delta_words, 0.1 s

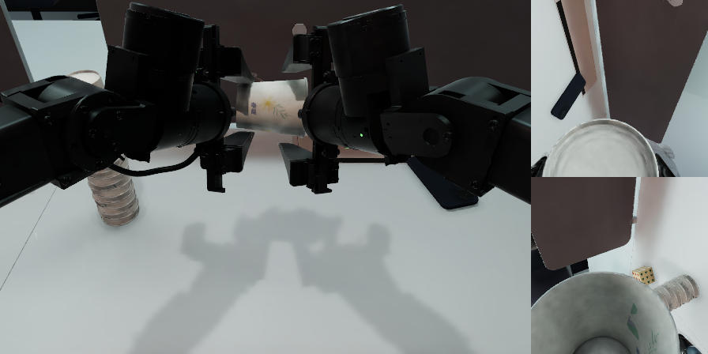R 25 283 454, -42 43 80, 0 88 -47, 88. L -22 282 456, 43 42 80, 0 -88 47, 61. Camera 583, 0 65 76, 100 0 0

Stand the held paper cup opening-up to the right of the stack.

R left 3 up 1 away 5 tipaway 0 close 27 L right 0 tipaway 0 close 10
